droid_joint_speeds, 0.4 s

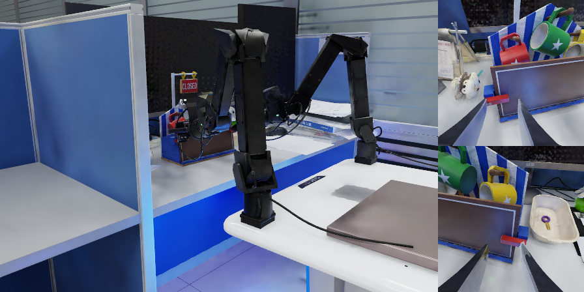R joints 38 97 39 37 28 10, 394 -97 102, 92 13 -37, 15 -99 1, 43. L joints -26 97 36 42 -9 0, 416 132 109, 90 -28 -34, -30 -95 -1, 42. Camera -442 910 365, 65 -71 -25, -74 -68 0

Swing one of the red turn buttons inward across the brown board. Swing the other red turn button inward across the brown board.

[0.07, -0.30, -0.20, -0.11, 0.04, 0.03, 0.43, 0.03, -0.30, -0.20, -0.10, 0.06, 0.01, 0.43]
